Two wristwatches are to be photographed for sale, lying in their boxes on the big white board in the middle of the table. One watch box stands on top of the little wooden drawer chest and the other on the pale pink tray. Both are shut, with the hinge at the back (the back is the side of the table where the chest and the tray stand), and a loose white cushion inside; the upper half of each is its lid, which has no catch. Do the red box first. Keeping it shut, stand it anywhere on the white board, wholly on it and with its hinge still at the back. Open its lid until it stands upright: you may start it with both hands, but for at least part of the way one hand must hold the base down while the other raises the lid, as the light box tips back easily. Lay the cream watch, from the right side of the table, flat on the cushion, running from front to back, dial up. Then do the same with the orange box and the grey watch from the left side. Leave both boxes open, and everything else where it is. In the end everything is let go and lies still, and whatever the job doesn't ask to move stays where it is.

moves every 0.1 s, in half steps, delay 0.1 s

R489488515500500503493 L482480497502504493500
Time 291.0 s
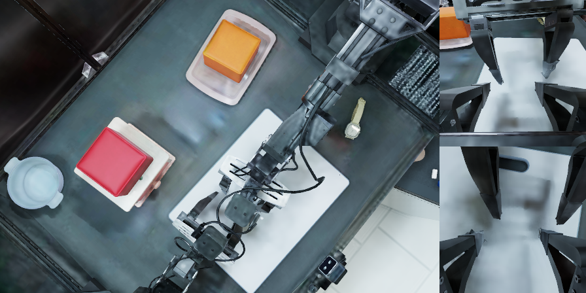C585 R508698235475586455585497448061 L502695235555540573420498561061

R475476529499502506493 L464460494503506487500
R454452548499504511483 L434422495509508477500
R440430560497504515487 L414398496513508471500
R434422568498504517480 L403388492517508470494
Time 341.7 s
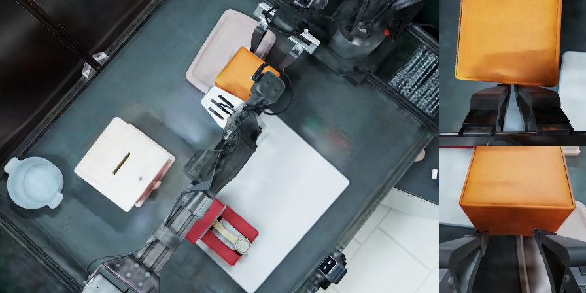C585 R520689309453559434581499441048 L502689289499585552422466553002

R517488439495504504500 L535474461506506495500
R515488446495504504500 L530478467509506492500
R510486453495504504500 L528478474509508492500
R508486457495504504500 L527480480512508493500
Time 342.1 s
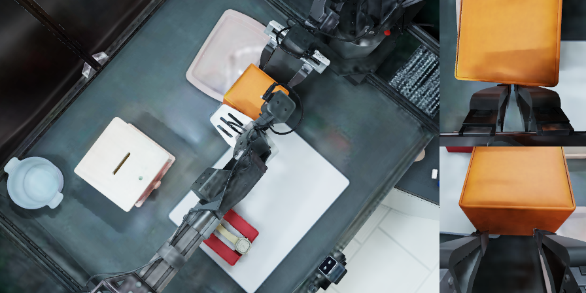C585 R524690300452559435580499439048 L506689280500586551424467556002

R508488460494504502500 L530482483511508494500
R508488460494502502500 L530482486511508494500
R505488462494504502500 L527478488511508494500
R503486463495502504500 L526478491512508493500
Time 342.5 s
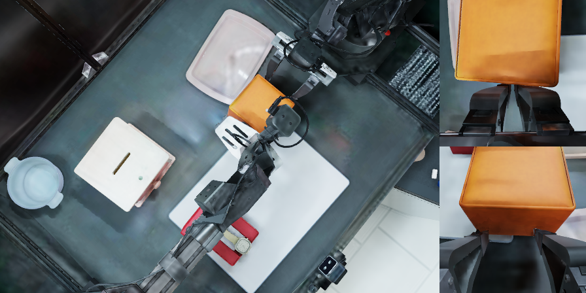C585 R528691294450559437578499438048 L509690275502585552425467557002

R500484469495502504500 L525478495512506493500
R497482471495502504500 L526476500511506491500
R497482474495502504500 L524474501509506492500
R498482473494502502500 L526474500509506492500
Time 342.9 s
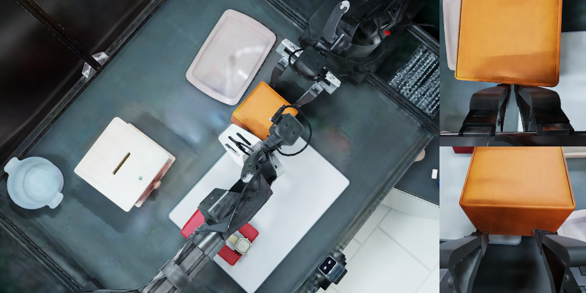C585 R530692291449560438577499436048 L511692273504585553426467558002

R497480471493502504500 L524472501511506491500
R497480471493502504500 L526474500511506491500
R497482471493502504500 L527474498512506493500
R497482471493502504500 L530474499512508493500
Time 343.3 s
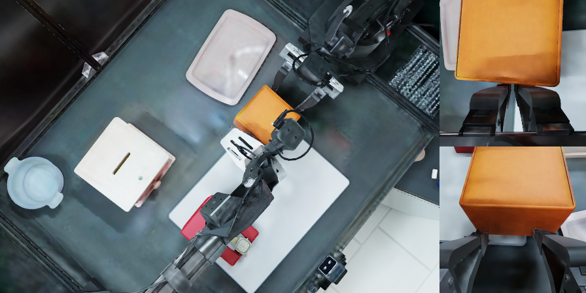C585 R531692289448560439577501436048 L512692271505585553426467558002

R499482470493502501500 L530474499511508494500
R497480468491502502500 L530474499509508492500
R494480468491502502500 L530474499509508492500
R493480467491504502500 L527476498509508492500
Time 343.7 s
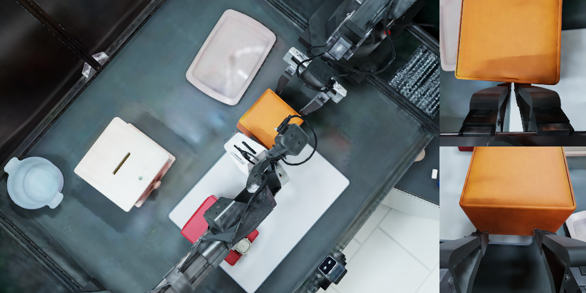C585 R533693287449561439576501436048 L514693269506584554426467559002

R492476465491504505500 L527476498509506492500
R489472462491504505500 L529476497509506492500
R487470459489504506500 L529476497511506494500
R484470459489506506500 L530476499511508494500
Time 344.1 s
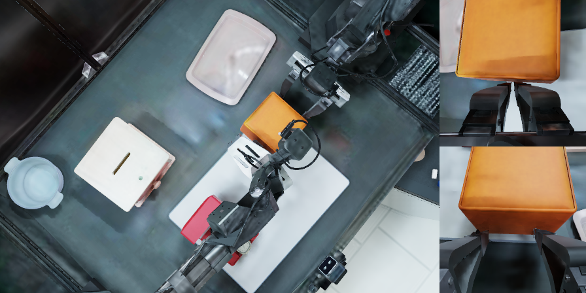C585 R535695286449562440576500435048 L516693268507584554427468560002

R486468455489504506500 L532478494509508492500
R486468452491504508500 L533480493509508492500
R488466448489504509500 L536480491509510492500
R491466445489504509500 L539480488511510491500
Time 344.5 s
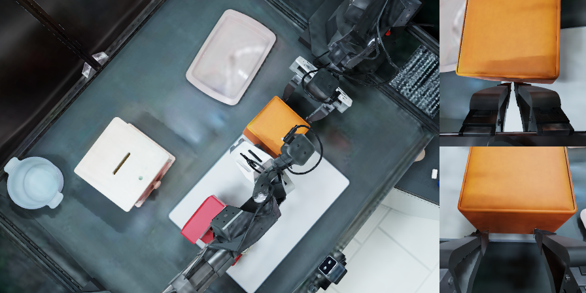C585 R537696284448563442575500434048 L518695265508583555427467560002

R496464439489506509500 L544480481511512491500
R499466433488506510500 L546480477511512491500
R506466425486508509500 L551484468512514490500
R512468420486508509500 L553484464514514489500
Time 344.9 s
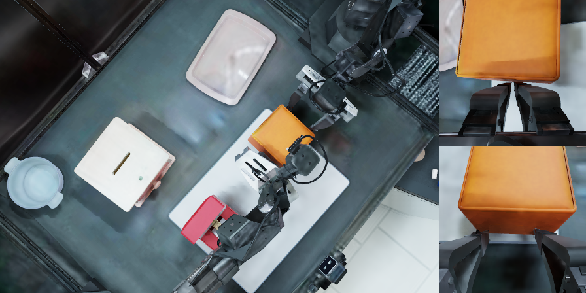C585 R540697279447563443574501433048 L521697261509583556428467561002

R513476422488508507500 L556488461514516489500
R511482426488508507500 L556486467514518489500
R505480437488508507500 L549484475514516489500
R499484446488508507500 L543486486515514487500
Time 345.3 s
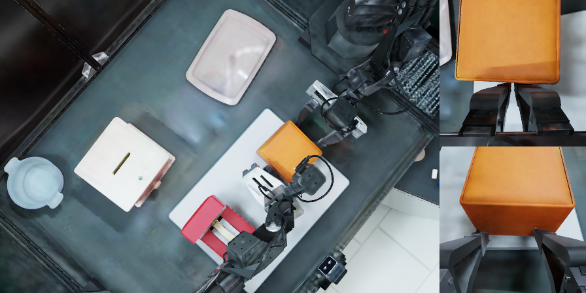C585 R546699271445562444573502431048 L526700254514581558430467563002

R494486453488506507500 L538488489514514486500
R491488458489506506500 L535486495513514487500
R487486462489506506500 L532484497512512490500
R488486463488504505500 L530486499512512490500
